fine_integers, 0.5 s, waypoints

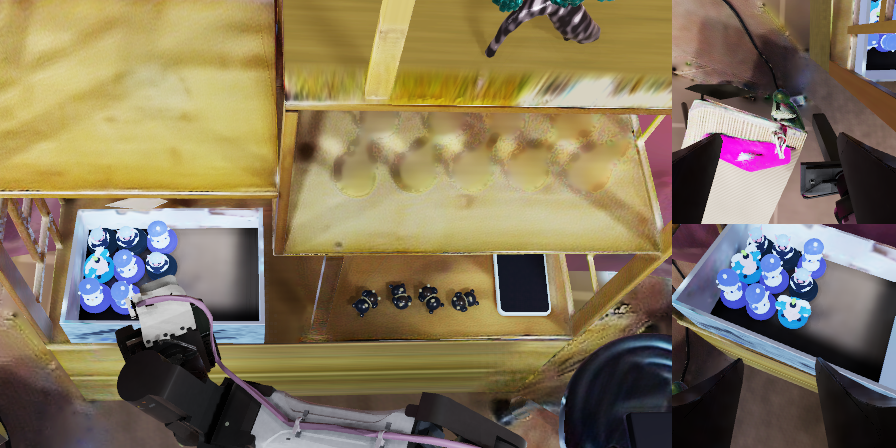R 236 107 141, 84 34 -42, 38 -92 1, 54. L 280 391 308, 45 -4 -89, -3 -100 3, 87. Camera -110 -6 1166, 43 -10 -90, -3 -100 9
23634,10745,14075,-24380,-4957,-15707,5436,27973,39077,30793,30232,-298,7246,8690

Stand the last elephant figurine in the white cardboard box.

done
